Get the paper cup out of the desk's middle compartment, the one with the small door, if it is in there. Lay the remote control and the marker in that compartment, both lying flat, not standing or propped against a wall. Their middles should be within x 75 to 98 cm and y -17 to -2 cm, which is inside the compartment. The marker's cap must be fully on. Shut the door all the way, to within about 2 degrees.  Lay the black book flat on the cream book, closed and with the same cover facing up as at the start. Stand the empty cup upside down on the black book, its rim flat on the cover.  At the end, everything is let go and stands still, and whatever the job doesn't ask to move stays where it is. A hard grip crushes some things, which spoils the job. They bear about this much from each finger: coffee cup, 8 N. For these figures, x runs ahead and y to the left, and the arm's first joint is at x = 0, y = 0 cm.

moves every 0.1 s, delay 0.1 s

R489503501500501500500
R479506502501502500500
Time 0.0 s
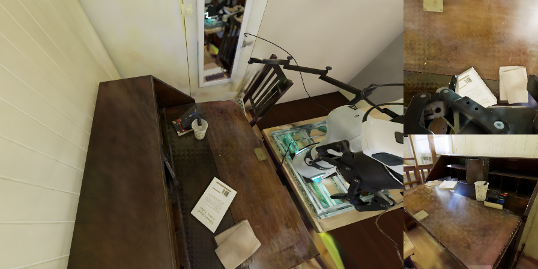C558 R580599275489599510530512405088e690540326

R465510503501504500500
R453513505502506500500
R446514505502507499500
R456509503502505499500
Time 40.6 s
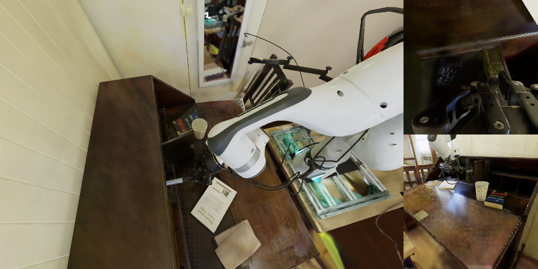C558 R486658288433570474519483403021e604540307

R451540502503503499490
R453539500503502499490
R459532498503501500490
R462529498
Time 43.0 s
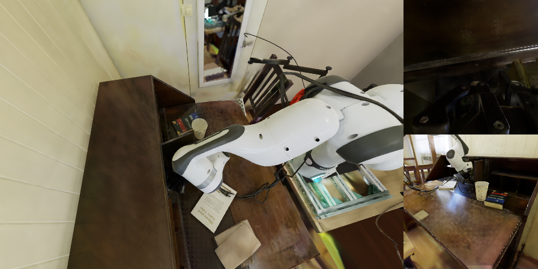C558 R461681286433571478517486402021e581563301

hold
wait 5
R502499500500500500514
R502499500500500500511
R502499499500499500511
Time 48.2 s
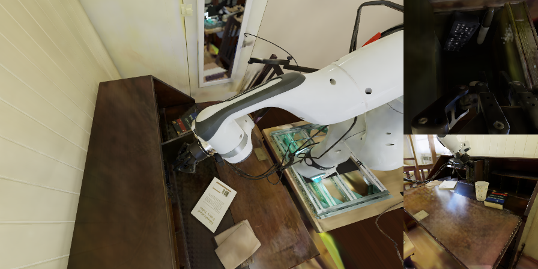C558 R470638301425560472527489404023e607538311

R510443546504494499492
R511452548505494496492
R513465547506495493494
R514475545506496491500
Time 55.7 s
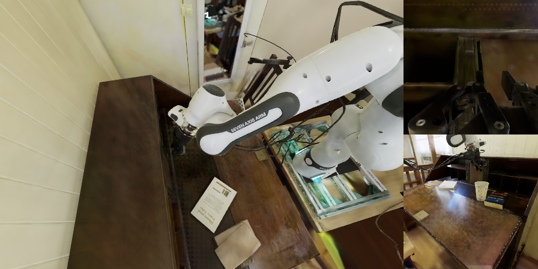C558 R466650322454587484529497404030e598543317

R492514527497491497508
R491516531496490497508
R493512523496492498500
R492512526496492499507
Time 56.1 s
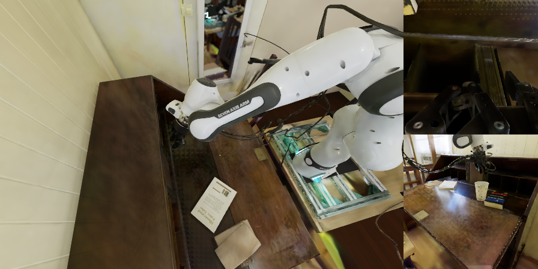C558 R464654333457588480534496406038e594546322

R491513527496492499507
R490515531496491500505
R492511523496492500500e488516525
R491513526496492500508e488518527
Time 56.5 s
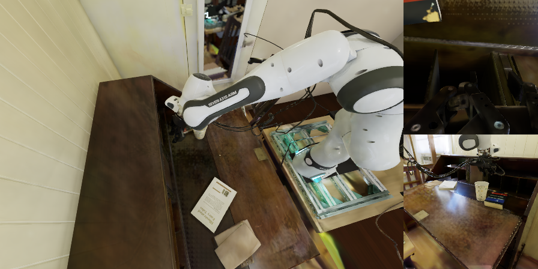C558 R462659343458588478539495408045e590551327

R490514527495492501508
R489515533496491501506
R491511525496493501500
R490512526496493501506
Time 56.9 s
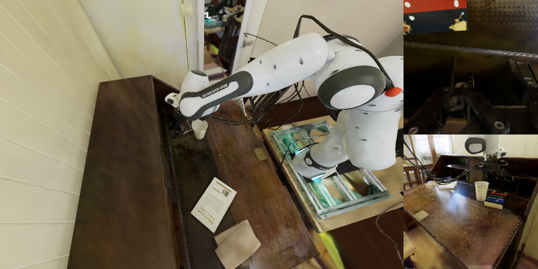C558 R459664353459587474543494410053e586556333

R488512527496493501506
R487513529496493502505
R489510524496494502500
R490509522496494502507
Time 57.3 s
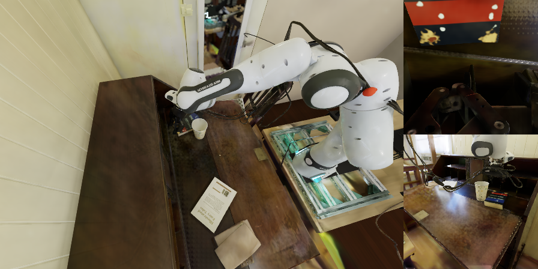C558 R457669362459587472545493411060e583562338

R490507517496494502507
R490504514496495502505
R491503512496495502500
R493501510496495502500
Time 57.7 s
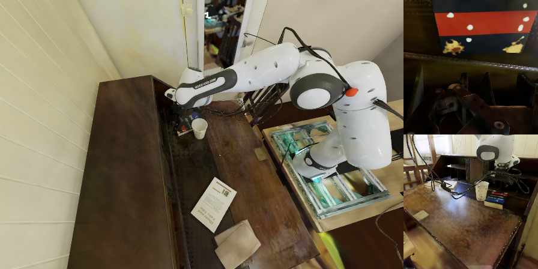C558 R455672368459586471547493412067e580568342

R494500508496496502500
R495499507496496502500
R496498505497496501500
R497498505497496501500
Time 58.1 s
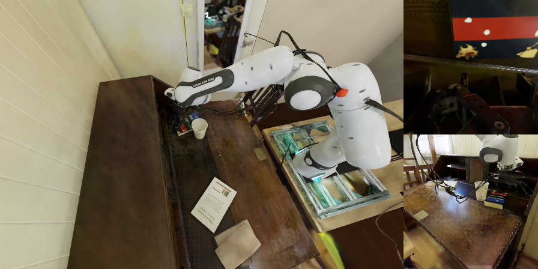C558 R453674371458586470548493413066e579571344

R497498505497496501500
R499497503497496501500
R500496502497496501500
R500495500497496501500
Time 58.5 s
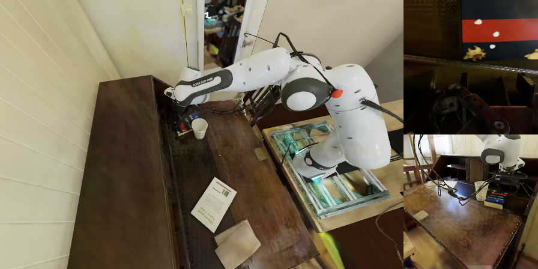C558 R453675373458586469549493413066e579573345

R501494498497497501500
R501494497497497501500
R501494497497497501500
R501495498497497500500
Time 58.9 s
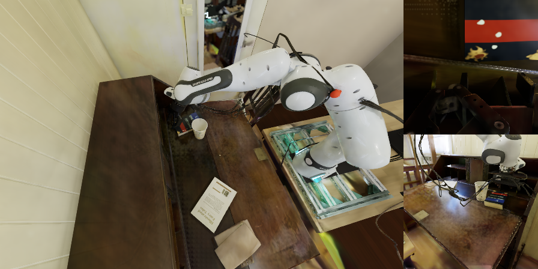C558 R452675373458585468550492414066e579574346

R501496499
R501498500
hold
R500502498
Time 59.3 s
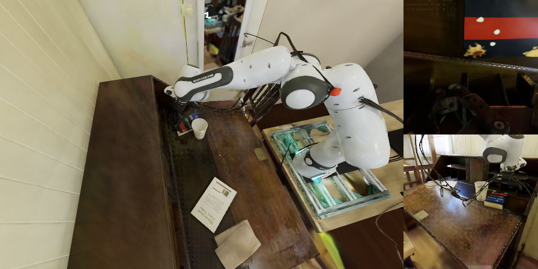C558 R453673373459584465552490415066e579574347

R499502498
hold
hold
hold
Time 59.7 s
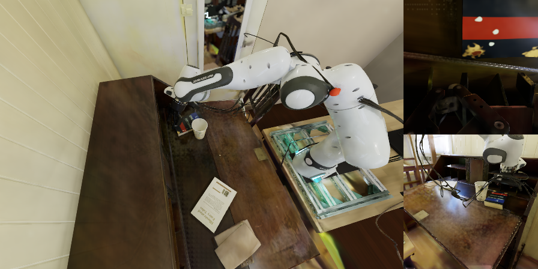C558 R453674372459584465552490415066e579575347

hold
R496506497
R491513493
R490523491501500500500
R490531492
R492526497
R493518502
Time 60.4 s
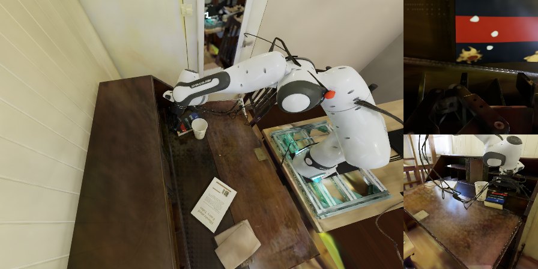C558 R451680369461584464553489416066e577578347

R496507505
R498500507502501502500
R507497512503502500500
R515498517504504497500
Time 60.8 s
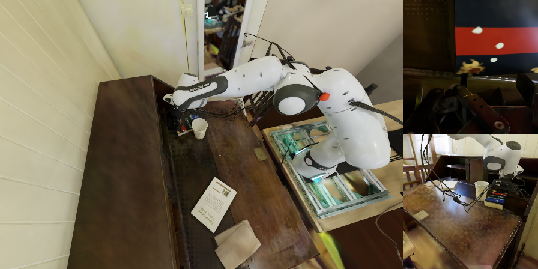C558 R451683369461585464553489416066e576580347

R527498526507507492500
R538498530509510486500
R547496531510512481500
R554494529510512478500
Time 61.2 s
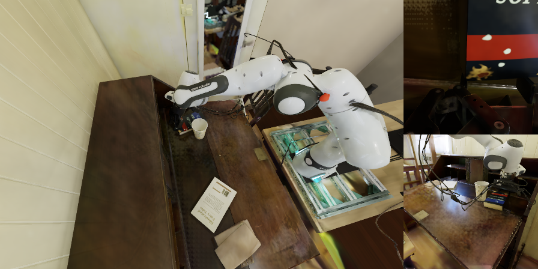C558 R456683377465589472546490412066e576579346

R558494528509513477500
R561495527509514476500
R562497526507514479500
R562499524506514481500
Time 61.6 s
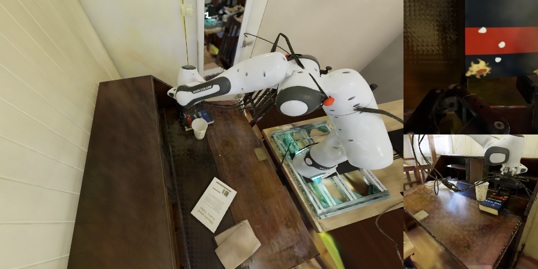C558 R468683386482597483534490407066e577575343

R562499522504515487500
R563499520502515491500
R564497518501515494500
R564496517501515496500
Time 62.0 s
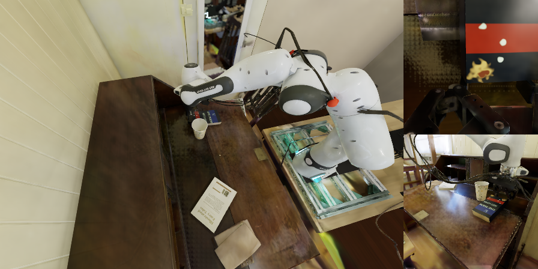C558 R482685393491599487521489403066e579570342

R563495514501515499500
R562496510500515500500
R562497507500515501500
R562497505500516501500
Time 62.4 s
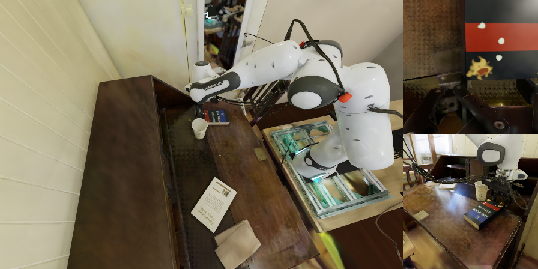C558 R496686399492599489510490401066e583563342

R562498502500515502500
R562498500500514502500
R562498494500509502500
R562498489500503502500
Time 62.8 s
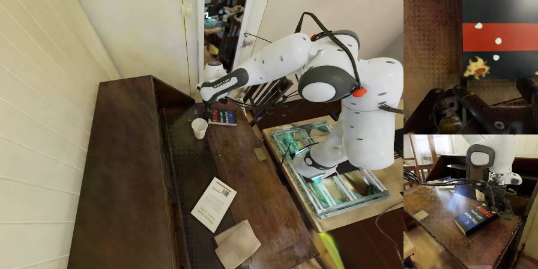C558 R511688402491599490498490401066e588557342

R562498484500498502500
R562497482500494502500
R560497482500493502500
R558496483500493503500
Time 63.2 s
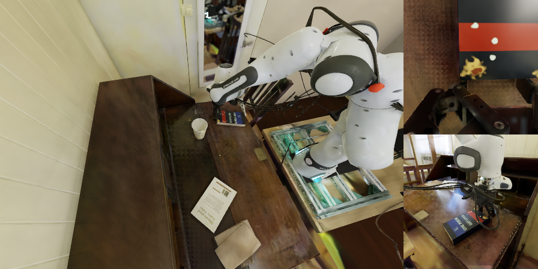C558 R525690400493599489503489401066e594551341

R555496485500493503500e535472499
R552495487500494503500
R546495488500495503500
R541494490501495502500
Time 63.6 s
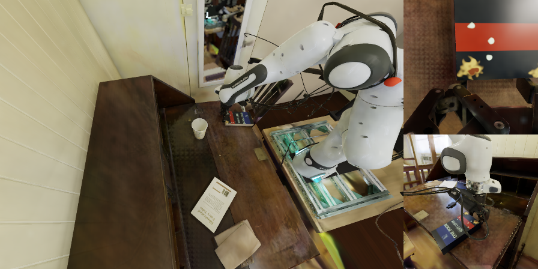C558 R538691399493599487510488401066e599547342

R530493490502497502500
R520493491502498502500
R509482491
R501472492
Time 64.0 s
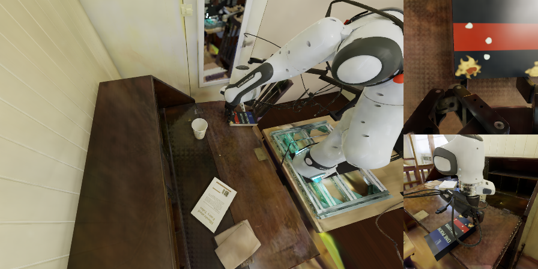C558 R543691398493599487512488401066e603544341

R499453493
R500438491
R504447490
R507462491
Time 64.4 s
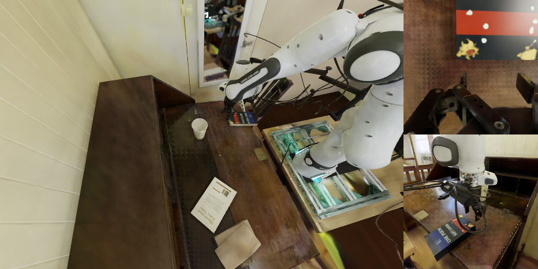C558 R539679398491599489515490402066e607541339

R511480491
R514494491
R514499491
R513499491
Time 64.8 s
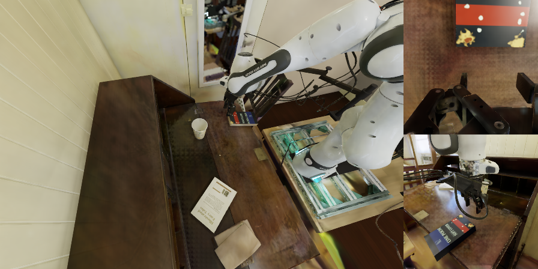C558 R539675398491599489514490402066e611538337

R510497493
R506495495
R503495498
R501496499
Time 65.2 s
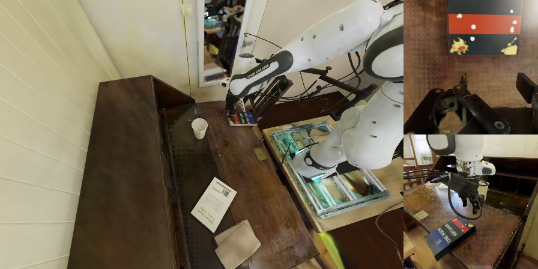C558 R542674396492599488513489401066e612537337

hold
hold
R499502502
R499503502
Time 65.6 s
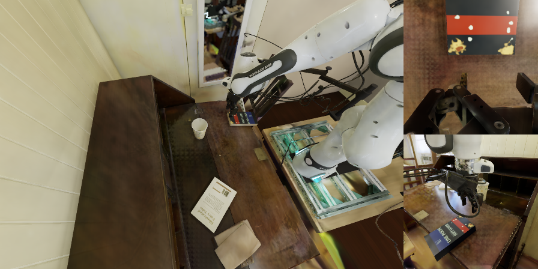C558 R543674395491599488513489401066e614536336

R499503502
R499503502
R499503502
R499503502
R499503502
R504504503498503501500
R510505505496506503500
R520507507492512506500
R529507508488517508500
R534506508487520510500
R536504506486521510500
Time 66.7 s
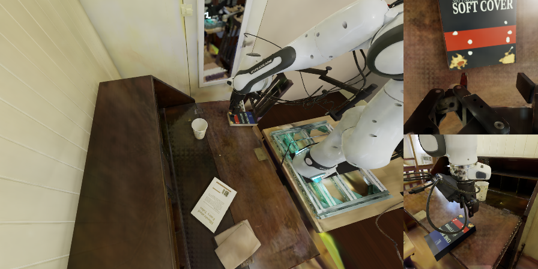C558 R550676398485597482498482402066e615536338

R533501501485521511500
R530497497485520511500
R527493495485521512507
R526490495486521512507
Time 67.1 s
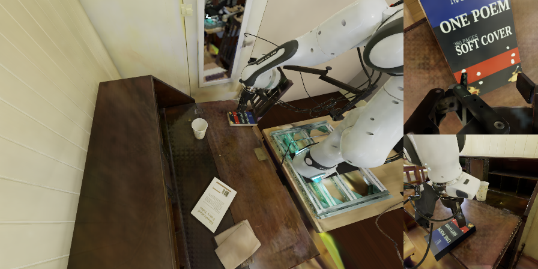C558 R561680401473593475477469408068e618536342

R524488494486522513506
R523487493486522513500
R522486493486522513500
R521486494487522513500
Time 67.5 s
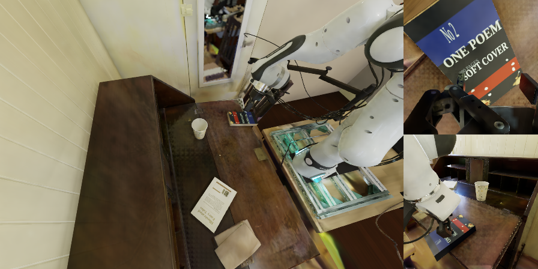C558 R570680401460587471460455420074e622535344

R519486494488522514500
R518486495488522514500
R517487495488522514506
R517487496488523515506
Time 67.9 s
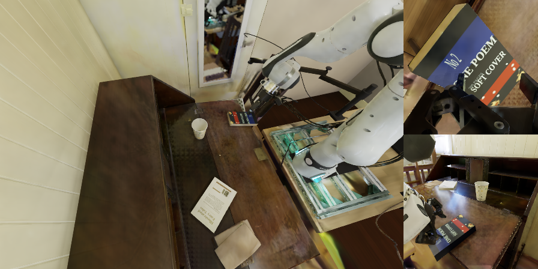C558 R578680400446580472447442438075e626535345

R516489498488523515500
R515490499488523515500
R515494501489522515500
R515498502489522515500
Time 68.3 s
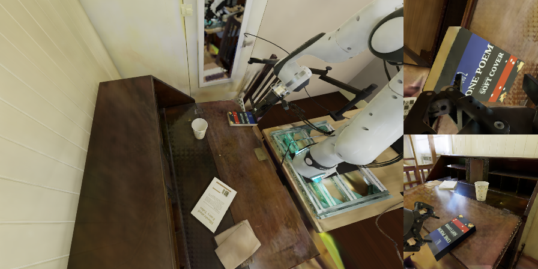C558 R584679399433570477441430459080e629535347

R515505505488522515500
R514511507488521514500
R509510508491515511500
R506512510494511509509
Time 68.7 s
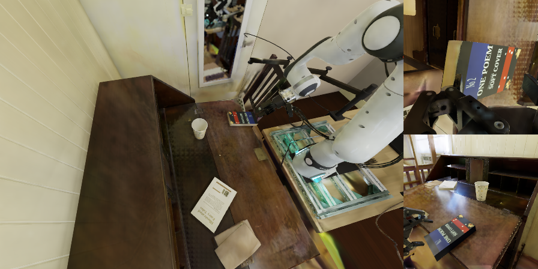C558 R590681399422560483443420481080e630537352

R502511511496508508509
R499510514497507508507
R499509515498506508500
R499508515498506507500
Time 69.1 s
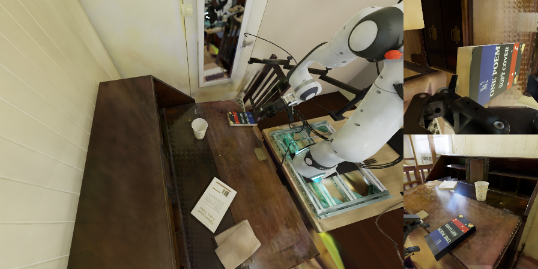C558 R592685399419556485445417490088e628541358

R499508514498505507500
R499507514499505507500
R499507514499505507500
R498505514500504506500
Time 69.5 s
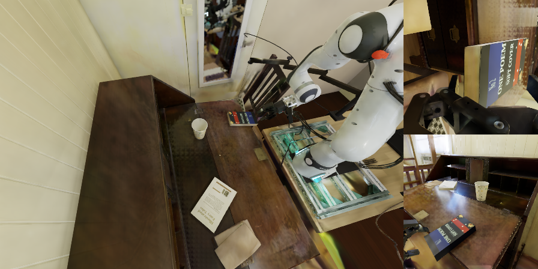C558 R594688399417554486446416495088e627544362

R496502513501503505500
R494499512502502505500
R493497511502502505500
R493496511502502505500
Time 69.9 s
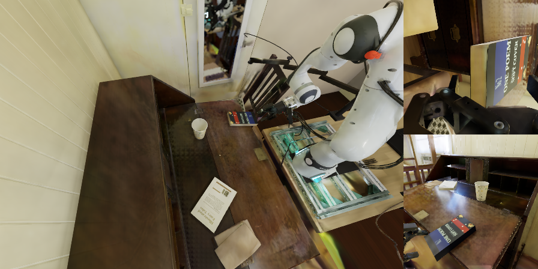C558 R594690400416553487447415497088e626546365

R493496511502502505500
R495498509502502504500
R498499506502501502500
R499500502
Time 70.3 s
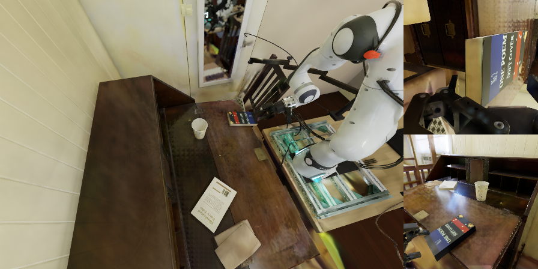C558 R593689403414550489450413497088e627546365

hold
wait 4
R495503499
R489506498
R478513496
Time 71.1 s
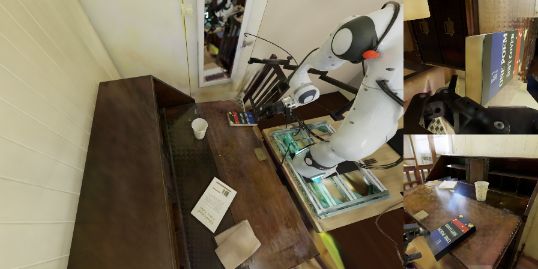C558 R592689403414549490451413496088e626547366

R471520494
R466526492
R464530492500499497500
R474525494500499496500
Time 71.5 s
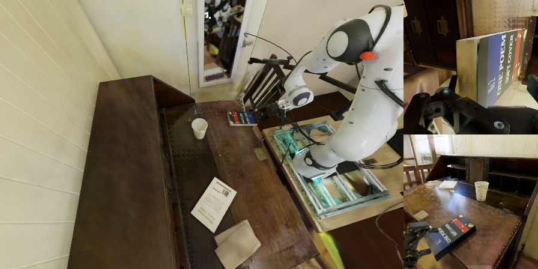C558 R582692401412547491453412497088e623549367

R483518496500498496500
R496507500500499496500
R504499503501500496500
R511486504501500496480
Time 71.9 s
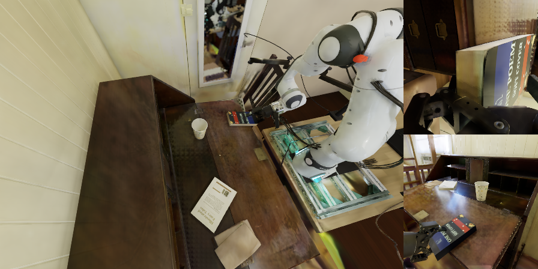C558 R577695400412547489453412496088e619551368

R516475504500500496480
R516463502500500497473
R513454499499500497483
R507448496499500497493
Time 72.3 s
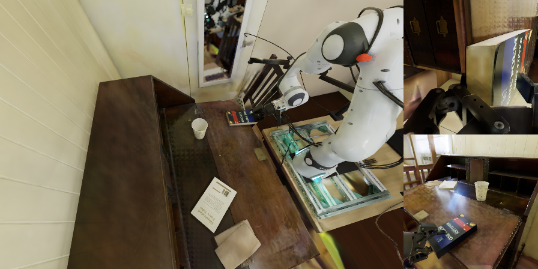C558 R580690403413548490452412495058e622548365

R502447493
R497448491499500497489
R495450489499500497489
R495460488499500497477
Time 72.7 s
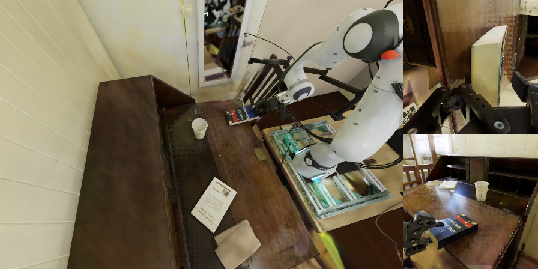C558 R579677404413548490453412495047e628540356

R497469488499500497487
R501480489499500497468
R503487489498500497478
R505492490498500497480
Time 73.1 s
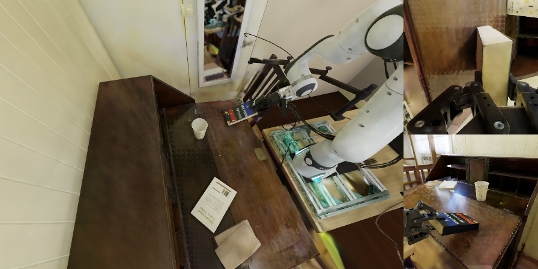C558 R577671403413548490453412495030e631536350

R505494491498500497483
R504483492499500497483
R504471492499500497483
R504456492499500497490
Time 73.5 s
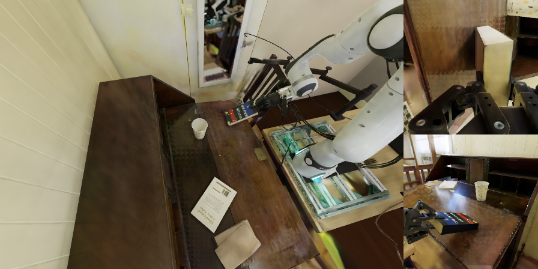C558 R577670403413549490452413495030e633534347

R503442493
R502449492
R502462491
R503478490
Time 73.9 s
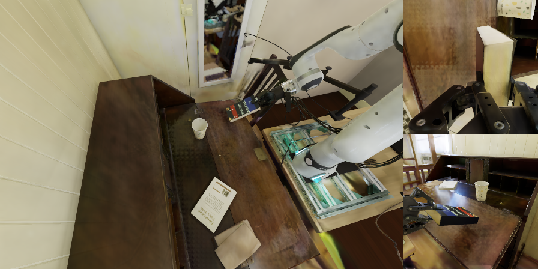C558 R577658403413549490451413495030e639531340

R503490489
R503495491
R502495494
R501494497
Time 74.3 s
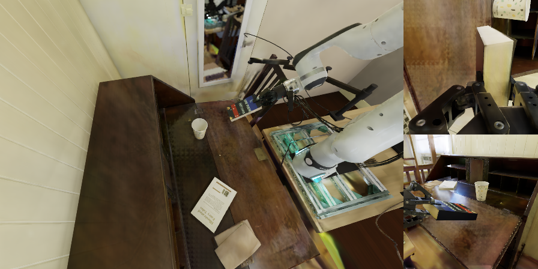C558 R578657401414550489450413496030e642529335

R500495500
R500496501
hold
hold
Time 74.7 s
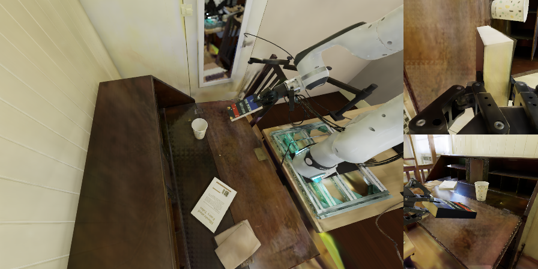C558 R578655401414550490450413496030e643529333

R500502501
R500502500
R500502500
R500502501
R500502501
R500502501
R500502501
R500502501
R493503491499497500490
R485504481499493501490
R477504469499490501490
R471504461498487502490
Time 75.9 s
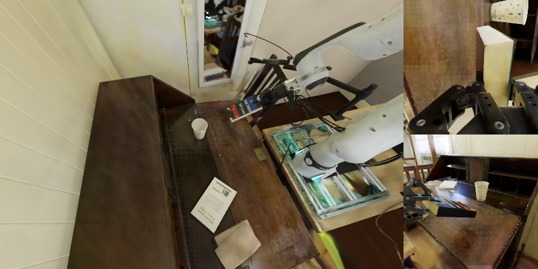C558 R576655397415550486450413495030e643529333

R469503456498486503490
R476502464499488503490
R477500464499488504490
R477499463499488504490
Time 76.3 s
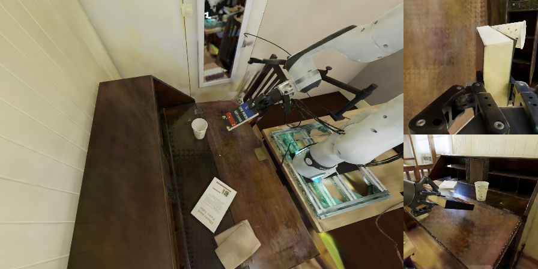C558 R568657386417550475451413490030e641529333

R474499458498487505490
R478499464499488504490
R478498462499488504490
R478498461499488505490
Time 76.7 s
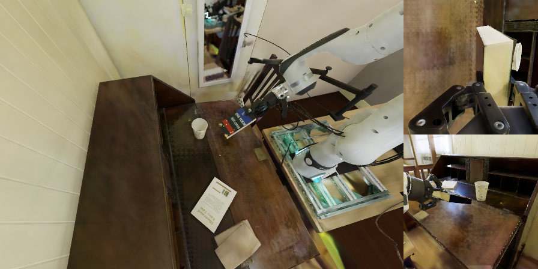C558 R561657376420549466453413486030e639529332

R476497457498487505490
R479497463498489505490
R479497462498489505490
R478497461498489505490
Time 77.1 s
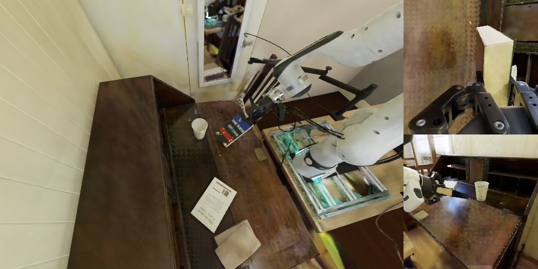C558 R556657365424547456456412481030e637529331

R476497457498488505490
R479497464498491505490
R479496462498491505490
R478496461497491506490
